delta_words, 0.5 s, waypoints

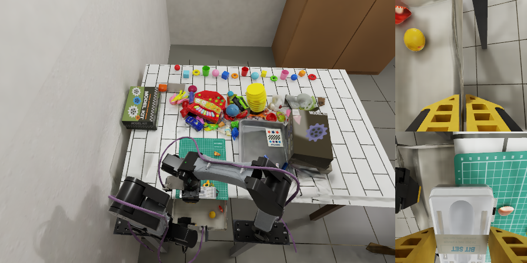R -15 879 299, -1 100 0, 4 0 100, 46. L -3 1017 184, 52 83 21, -4 26 -96, 2. Camera 946, 1 83 55, 100 -1 0

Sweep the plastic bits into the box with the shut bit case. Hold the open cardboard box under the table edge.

R right 23 down 4 away 82 cw 3 close 46 L tipaway 0 close 1
